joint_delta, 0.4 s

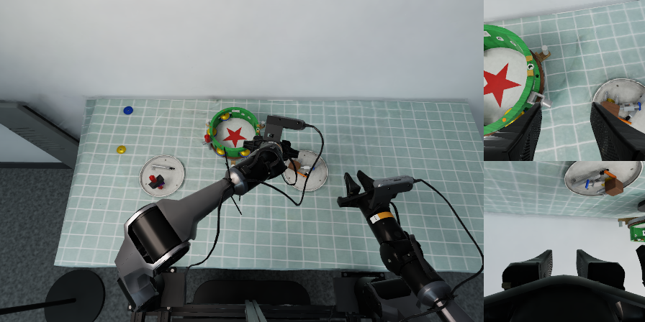R joints 10 55 -12 3 -16 -2, 283 -245 172, 90 17 -40, -19 98 0, 29. L joints -51 111 -90 28 46 -54, 381 -26 159, 58 -11 -81, -19 -98 0, 48. Camera 36 50 851, 39 1 -92, 2 -100 0

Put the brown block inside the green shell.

R500500499500500500501 L474571472459421582501
